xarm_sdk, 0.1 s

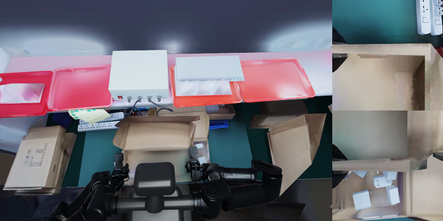R 199 -206 217, 34 -1 -94, 2 -100 1, 10. L 196 211 216, 47 -1 -89, -3 -100 0, 11. Camera 50 -45 1411, 40 -1 -92, -3 -100 0
right.set_servo_cartesian([199.2, -206.3, 216.9, 179.2, -20.1, 1.2])
right.set_gripper_position(79)
left.set_servo_cartesian([195.8, 211.1, 215.6, -179.9, -27.7, -1.8])
left.set_gripper_position(84)

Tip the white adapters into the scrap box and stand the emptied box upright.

right.set_servo_cartesian([193.5, -183.1, 199.5, 179.4, -11.5, 1.1])
right.set_gripper_position(0)
left.set_servo_cartesian([193.8, 236.3, 199.0, -179.5, -19.6, -2.0])
left.set_gripper_position(0)
